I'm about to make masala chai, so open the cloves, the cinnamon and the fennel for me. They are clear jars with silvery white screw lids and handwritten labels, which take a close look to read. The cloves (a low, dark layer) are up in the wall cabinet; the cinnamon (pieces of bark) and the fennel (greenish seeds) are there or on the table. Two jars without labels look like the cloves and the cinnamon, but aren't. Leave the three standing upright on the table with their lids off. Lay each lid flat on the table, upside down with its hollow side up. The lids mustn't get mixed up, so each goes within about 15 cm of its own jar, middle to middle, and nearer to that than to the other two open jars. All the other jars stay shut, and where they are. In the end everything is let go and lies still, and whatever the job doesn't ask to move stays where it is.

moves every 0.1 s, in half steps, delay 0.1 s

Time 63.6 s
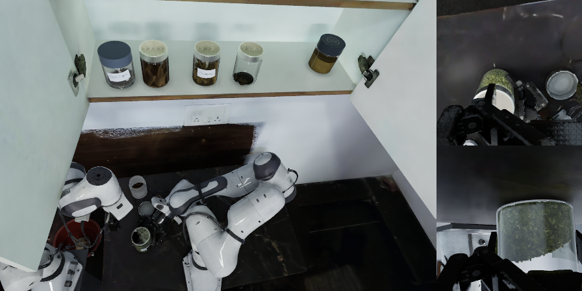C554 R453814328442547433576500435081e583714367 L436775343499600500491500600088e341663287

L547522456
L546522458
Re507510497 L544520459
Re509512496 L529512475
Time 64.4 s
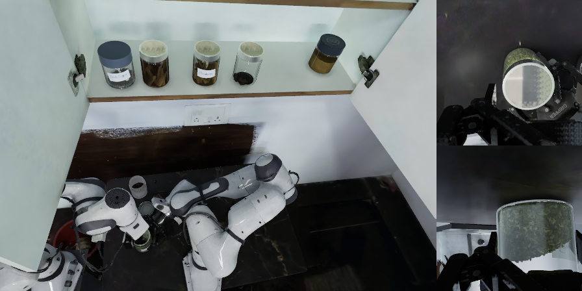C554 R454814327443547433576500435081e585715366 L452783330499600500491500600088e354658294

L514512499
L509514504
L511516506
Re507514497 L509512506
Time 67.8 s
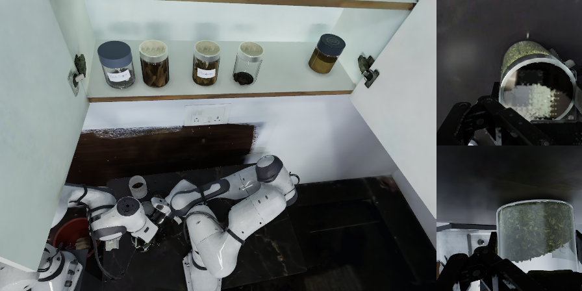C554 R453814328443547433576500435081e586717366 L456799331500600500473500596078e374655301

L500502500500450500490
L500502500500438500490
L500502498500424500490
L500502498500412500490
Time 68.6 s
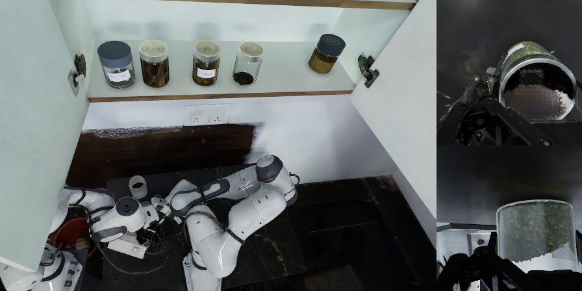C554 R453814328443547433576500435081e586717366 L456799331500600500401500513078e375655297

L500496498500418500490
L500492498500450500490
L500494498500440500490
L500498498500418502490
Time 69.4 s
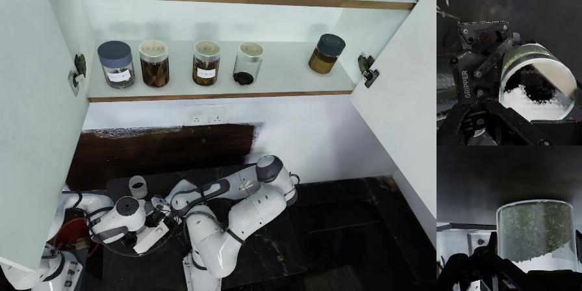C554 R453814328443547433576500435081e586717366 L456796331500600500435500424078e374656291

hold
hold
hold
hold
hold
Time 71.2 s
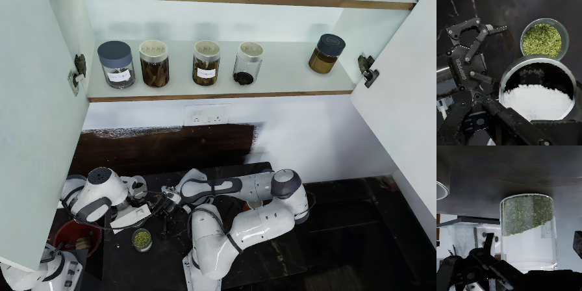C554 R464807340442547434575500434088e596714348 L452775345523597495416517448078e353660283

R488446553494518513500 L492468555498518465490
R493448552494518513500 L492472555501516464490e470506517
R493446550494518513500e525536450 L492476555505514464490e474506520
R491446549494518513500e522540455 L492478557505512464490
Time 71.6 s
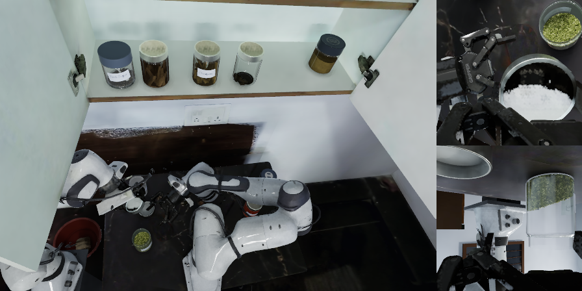C554 R463798352430540440566503425088e601718339 L451769357545589491417538459078e346662287

R493446552494518513500 L492482557505512462490
R495448552494518511500 L493484560507510463490
R493448552492518511500 L493490560509508463490
R491446551492518513500 L493492560511508463490
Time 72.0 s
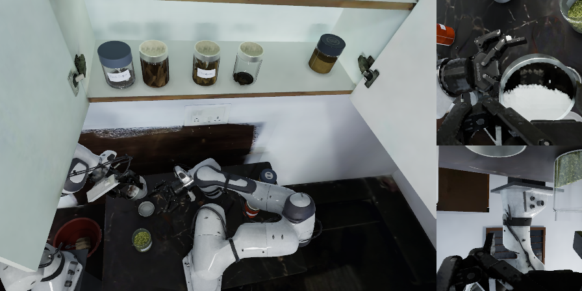C554 R462788364420531449555505416088e604725331 L449765369565575490427560467078e340663295

R490446553494520513500 L493494560513508464490
R492446553494520513500 L494496558513508464490e488506555
R493446552494518511500 L496496556513506464490e494506556
R493448552494518511500 L495496558515504464490
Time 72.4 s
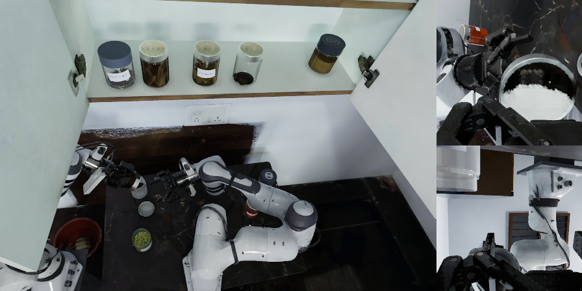C554 R460779375411522460542505409088e606730327 L447764380582557491443579477078e335665306

R492448553494518511500 L496494554517504464490
R493446552496520513500 L497494550517502464490
R493446552496518513500 L501488551515500464490
R493446552494518513500e500504502 L504486547515496464490
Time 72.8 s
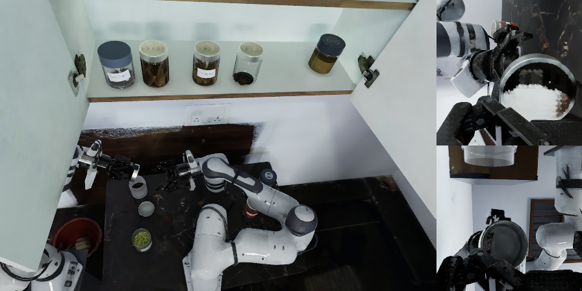C554 R459770387405513472528504404088e606735325 L446763391593536494464592488078e331669317

R495464530495510507500e498484510 L503490529510498477490
R495470528497510506500 L504486521508494481490
R495468530497510508500 L508480524510494479490
R494462533496512509500 L511478526509492475490
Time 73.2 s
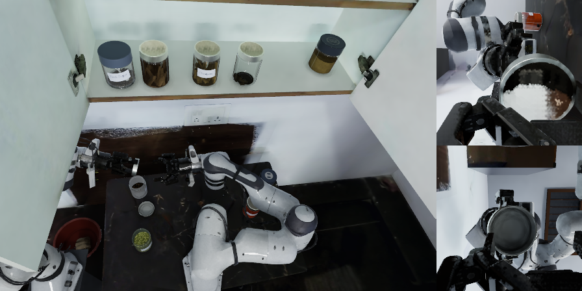C554 R459763395402508481519502402088e606735326 L447761397598520499480598494078e325676325

R495476515497506506500e499488506 L505492515504496487490
R494474519497508504500e499480508 L507484516506492487490
R495468530499512506500 L513474521508488481490
R495468530499510508500 L513476519506488481490
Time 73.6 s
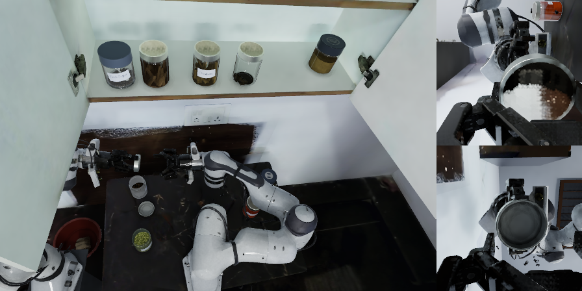C554 R458759400401504488512501401088e606735327 L448758401600508504492600498078e319682329

R495476515497506508500 L508488514504492489490
R497486506e499486506 L502490509503496494490
R498490502e499480504 L501494504
R496494497
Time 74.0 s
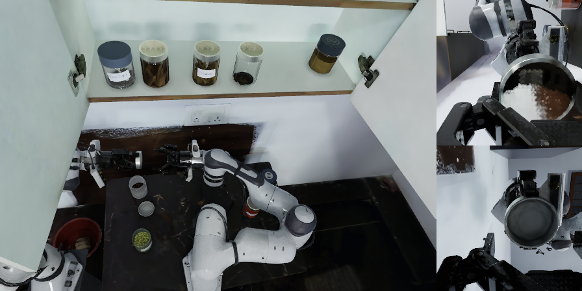C554 R458756404400500492508500400088e606737328 L450756403600501509499600500077e315688332

R498494498 L500496502
R498492498 L500496502
R498492498
R498492498
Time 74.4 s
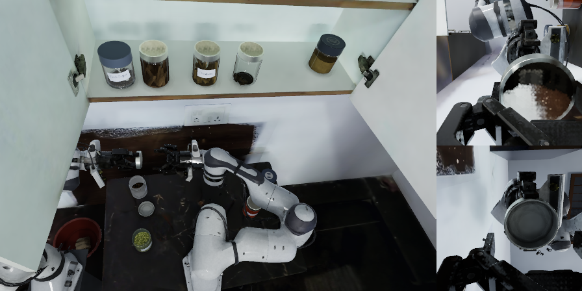C554 R458756404400501492508500400088e606735329 L450755403600500509500600500077e315688332

R498492498
R498492498
R498494498
R500496498
hold
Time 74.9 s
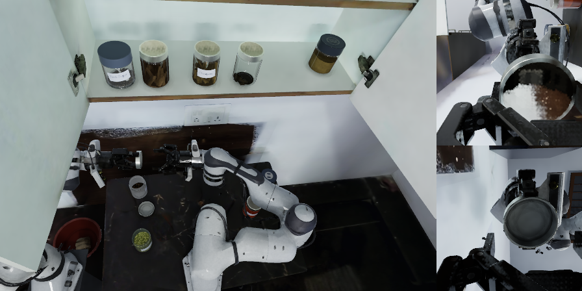C554 R458755404400500492508500400088e606735329 L450755403600500509500600500077e315688332

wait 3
R474500495
R448500493
R430500493
R431502500
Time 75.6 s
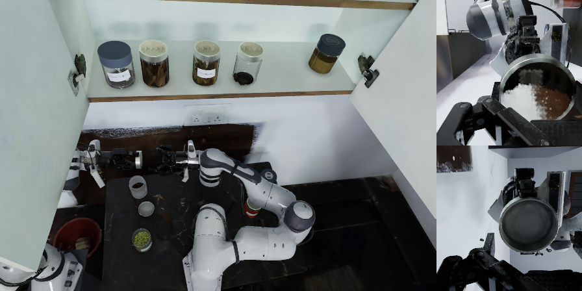C554 R452755402400500492508500400088e605736333 L450755403600500509500600500077e315688332

R455502502e484494554
R471500501e487488536
R487500502
R492500501
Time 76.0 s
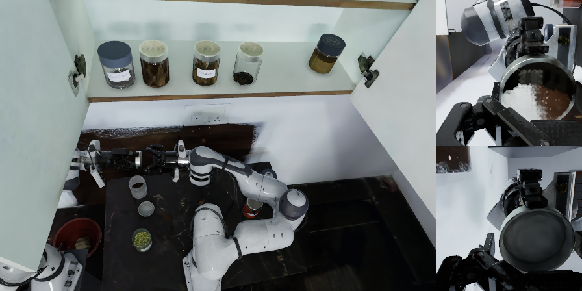C554 R443755402400500492508500400088e602737343 L450755403600500509500600500077e315688332

R496502499500500500472
R498502500500500500472
R498502500500500500474e497484506
R498502502500500500483e497482506
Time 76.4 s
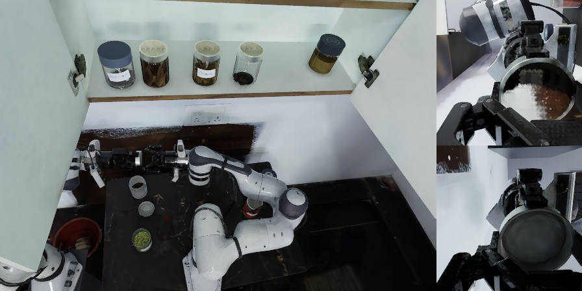C554 R442755402400500492508500400076e601736344 L450755403600500509500600500077e315688332

R498502502500500500483 L502498498500500500514
R498502502500500500483 L500498498500500500511
R502502502 L492500499500500500511
Re500484500 L480502498
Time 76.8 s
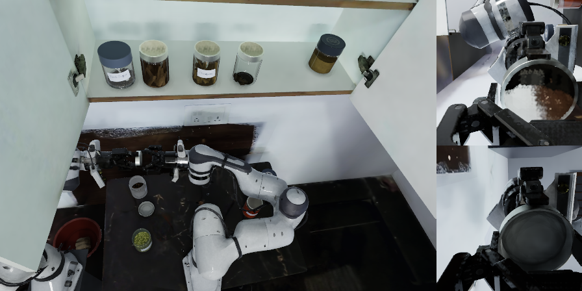C554 R442755402400500492508500400076e601734344 L450755403600500509500600500086e315688331

R518502503e505474485 L456502496
R534502502 L441500491
R517518485501492486490 L441500491497502516500
R488538465499486471490 L452500487497502530500
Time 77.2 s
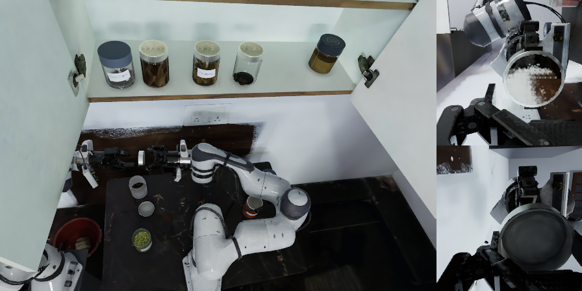C554 R446755402400501492508499400076e601728343 L441755403599501510499600500088e314686324

R462552454501484460490 L462500487495502538500
R464548461501488462490 L460500487496500534500
R477544459501492464490 L454500487496500534500
R484544454503492464490 L456500486496500534500
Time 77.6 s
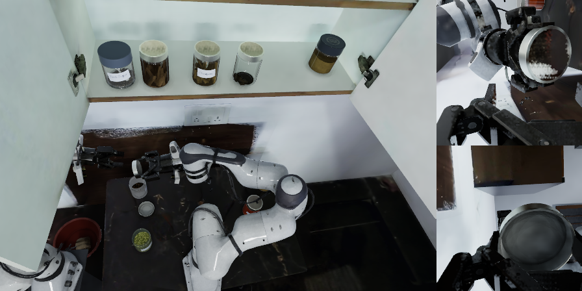C554 R440765393405526482517496402076e594710348 L432755401597524509476597499088e323673309

R480544454505494462490 L457502488494502535500
R480544454505496462490 L457502488494500533500
R482542454505496462490 L455502488495500536500
R484542452505496462490 L456502484496500534500
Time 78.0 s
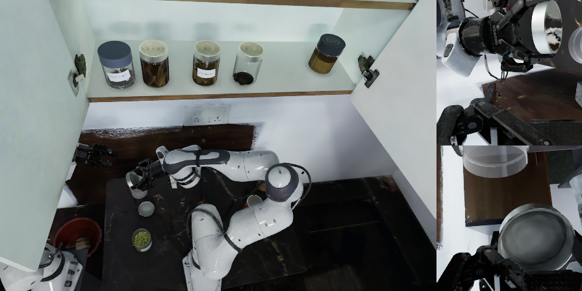C554 R437774383416550479520494402076e582691350 L423755399588547509453588496088e331667296

R484542456507498463490 L456502484494502535500
R484544454511498463490 L455502488494502535500
R486544453511498463490 L453500489494500535500
R488544455511500463490 L455502488496500534500
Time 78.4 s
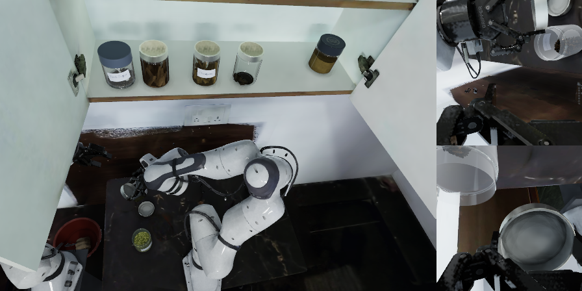C554 R434783373433572481521493402076e562673348 L414755397573568507433574495088e339665286

R488544457511500463490 L454502485496500534500
R489546457513500464490 L455500488494498533500
R491546460513502464490 L454498487494498535500
R493548460513504464490 L455500488495500536500
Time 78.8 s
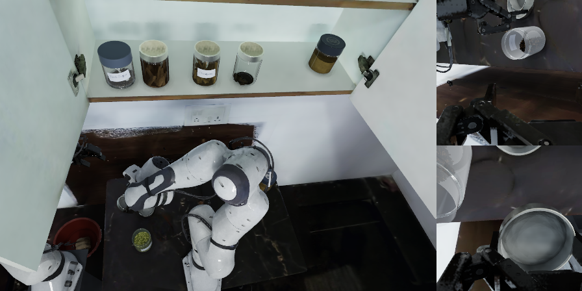C554 R432793364454588487520496402076e538661340 L405755395555583506417555493088e345664279

R497550461511504463490 L454500487496500534500
R499550463511504463490 L454500487494500533500
R504550466508508465490 L452498487494498533500
R506550467508510467490 L455498490495498536500
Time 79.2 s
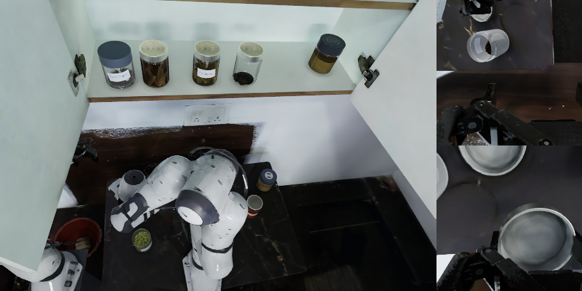C554 R432804355479598495515499401076e515657327 L396754392533594504406533492088e351663276

R507548475507508473490 L457500490496500532500
R504544487506506481490 L465500492495500528500
R504536491503504486490 L470500495496498522500
R499520492501502494490 L482502497498498512500
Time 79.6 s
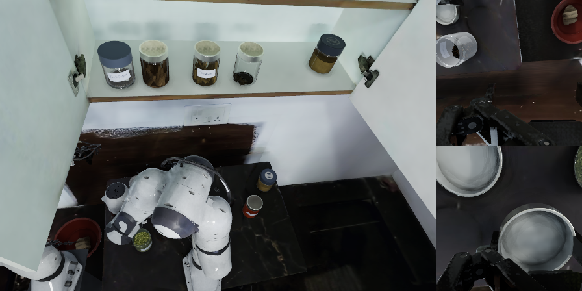C554 R434814350496600500509501400076e501659320 L388754391513599502401513492088e355662274

R497516495 L487502496499498508500
R498518500500500498490 L485502495497498508500
R500524500 L487500496496500509500
R494518499 L488500498499500508500
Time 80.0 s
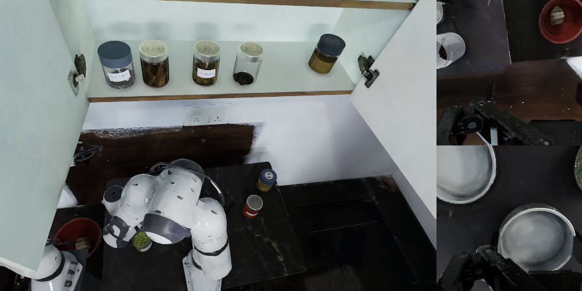C554 R435818349499600501508501400076e495661318 L386754390507600501401507492088e357662274

R498514500 L488502498499498508500
R500514502 L491504496497498508500
R498516500 L491502496497500508500
R496514499500500498490 L490500500499500506500
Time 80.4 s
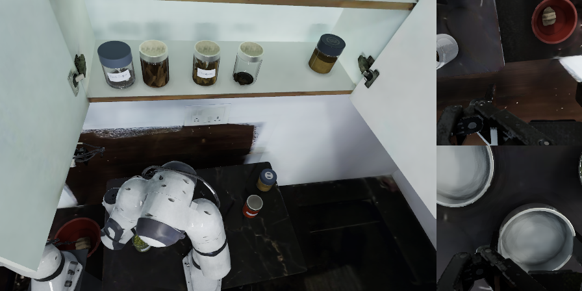C554 R435821349499600501508501400076e491663317 L384754390502600501400502492088e357662274

R498506500 L492500501
L496502497
hold
hold
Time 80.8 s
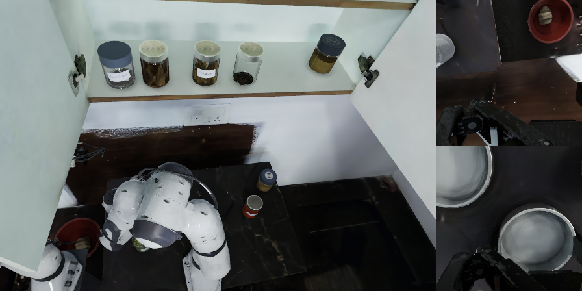C554 R435823349500600501508501400076e489664316 L384754390501600501400501492088e358662274

hold
hold
hold
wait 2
R498500500500500500514
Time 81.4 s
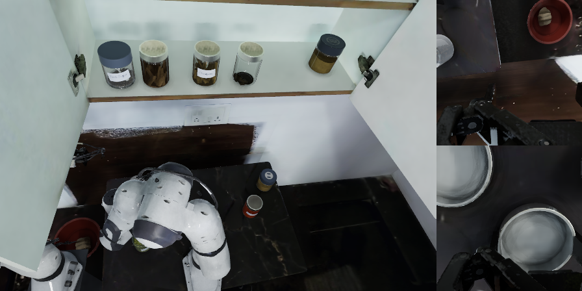C554 R435822349500600501508501400076e489664316 L383754390500600501400500492088e358662274

R500498500500500500511
R500488500500500500512
R500478500500500500506
R500454500
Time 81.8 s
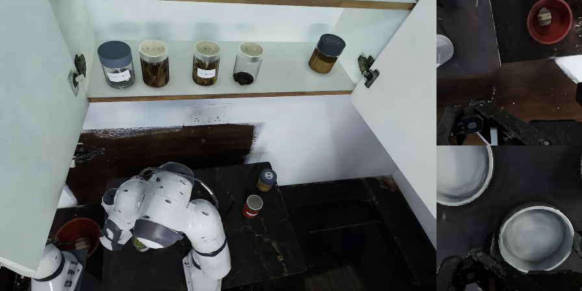C554 R434821349500600501508501400088e492663317 L383754389500600501400500492088e358662274

R502436500
R513410519493506505500
R524396537488510512500
R532390549489512514500
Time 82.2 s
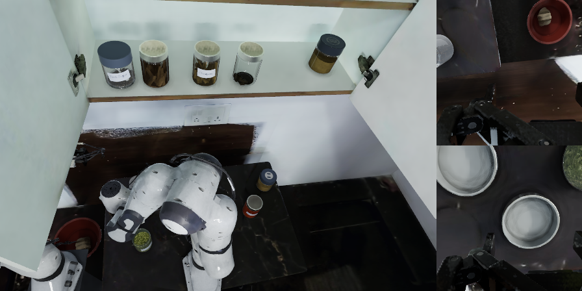C554 R435806351497600498505498400087e511658324 L383754389500600500400500492088e358662274

R533392541494514513500
R535396531500518512500
R537396531502520513500e645530463
R546394529504522513500e639540442
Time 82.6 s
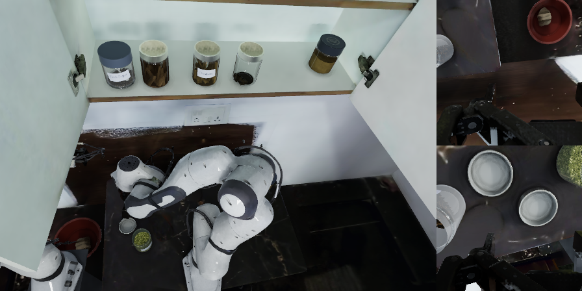C554 R442784360486599494494493400087e547661330 L383754389500600500400500492088e358662274

R546394527506524511500
R547394521508524512500
R549396519510524512500
R550396517512526512500
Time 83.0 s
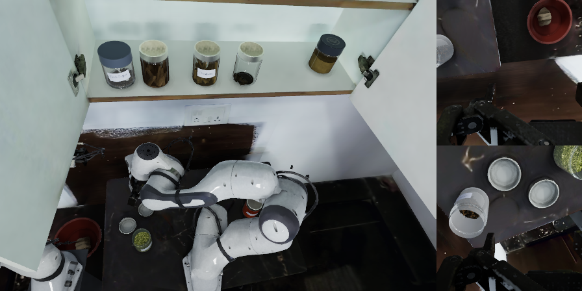C554 R451761365476597502477496403087e573672318 L383754389500600500400500492088e358662274

R552396518514528511500
R552396516514528511500
R552396516514528511500
R550396513516528513500
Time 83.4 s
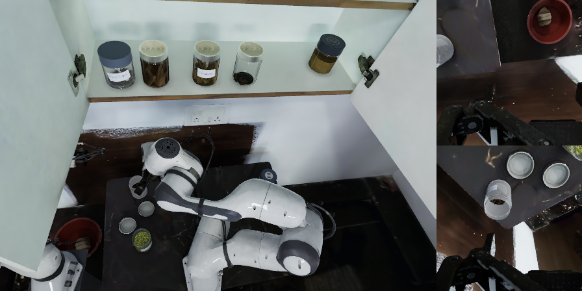C554 R461739369469594517457502410087e588686303 L383754389500600500400500492088e358662274

R551396511516528511500
R551396511516528511500
R551396511516528511500e495536430
R551394511518526513500e488530431
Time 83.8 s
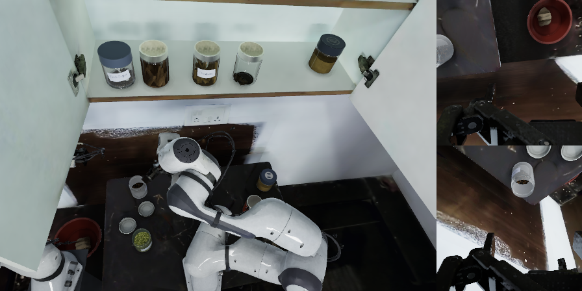C554 R472717373466587535439507421087e592697290 L383754389500600500400500492088e358662274

R551396511518526511500
R548396513518526511500
R546396515516526511500
R547396519516526511500
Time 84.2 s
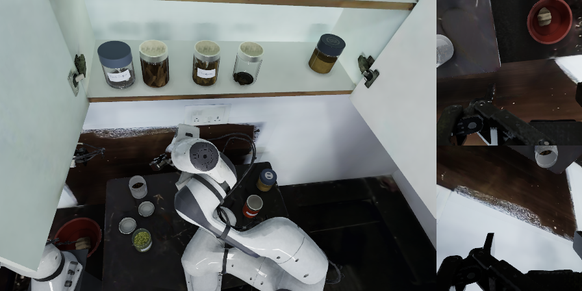C554 R483695376466578553423510436087e589702278 L383754389500600500400500492088e358662274

R547394521516526511500
R544394524518524511500e457482456
R542396528516524511500e453476459
R543396532516524511500
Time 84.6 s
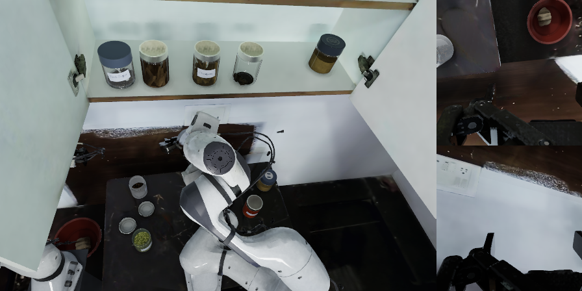C554 R493673381470568567412508453087e584700271 L383754390500600500400500492088e358662274

R539394533517524509500
R537396541515522509500
R536398545515522509500
R537398554515520509500
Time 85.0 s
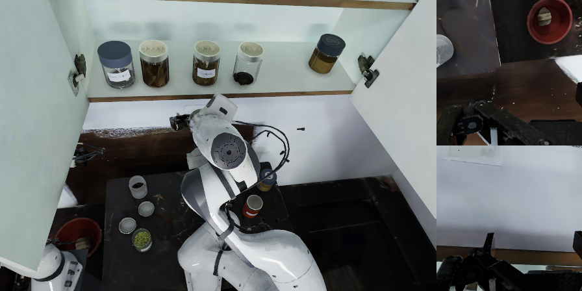C554 R503651388478557579405505470087e575693267 L383754390500600500400500492088e358662274

R535400553513520508500
R532410557511520508500e444444508
R528414556511518506500e443446512
R514452533508510503500
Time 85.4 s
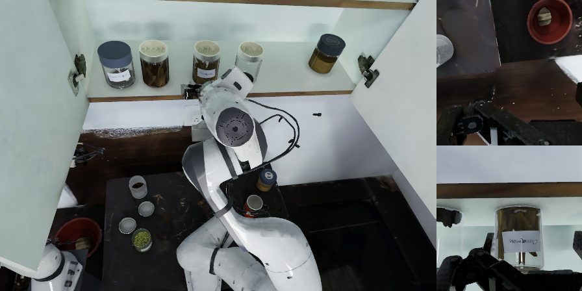C554 R511632400487548587401500485087e567684269 L383754390500600500400500492088e358662274

R501484508
R493502495
R496500497
R494500501
